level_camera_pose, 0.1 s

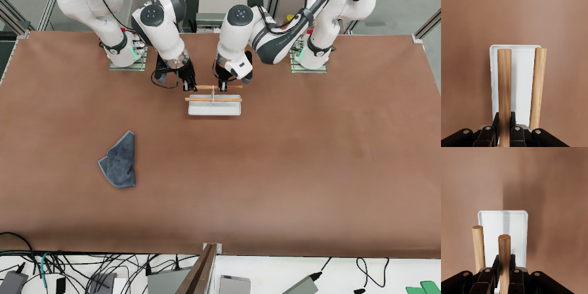R -116 798 529, 20 98 -1, 3 0 100, 15. L -6 795 526, -14 99 0, -2 0 -100, 15. Camera 1043, -1 95 32, 100 1 0
R471700382520598499503500600015 L499699381486599500498500400015

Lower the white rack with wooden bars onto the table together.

R471706382520598499503500600000 L499706382486599500498500400000
